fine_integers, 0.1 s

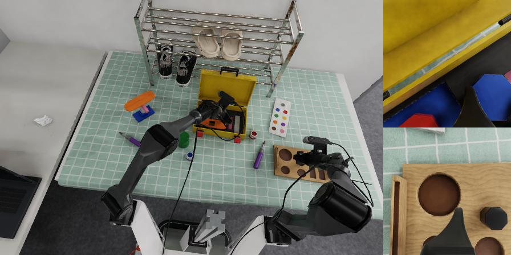R 282 -421 65, 45 -3 -89, -5 -100 1, 59. L 480 -75 34, 46 -36 -81, -62 -79 0, 41. Camera -117 40 910, 50 3 -87, 11 -99 3
28187,-42058,6453,30328,-676,7280,5860,48031,-7483,3441,26573,-9172,8585,4136

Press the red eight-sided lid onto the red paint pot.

30166,-38418,6785,30218,-782,7494,5918,48022,-7475,6232,26435,-9112,8849,0
